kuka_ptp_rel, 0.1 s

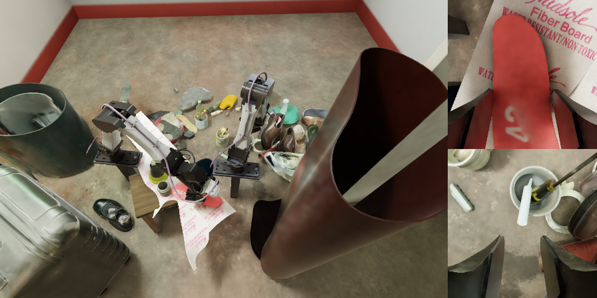R joints -18 114 33 14 -26 -43, 299 -324 209, 48 30 -83, 51 -86 -2, 38. L joints -109 115 66 -4 -1 -3, -146 -150 303, -18 -57 -80, -96 28 2, 63. Camera -515 -279 1264, 54 6 -84, 11 -99 0

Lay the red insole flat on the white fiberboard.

R: GRIP(37.1)
L: PTP_REL {A1 -0.11, A2 0.06, A3 -0.04, A4 0.19, A5 -0.22, A6 -0.09}
L: GRIP(22.0)
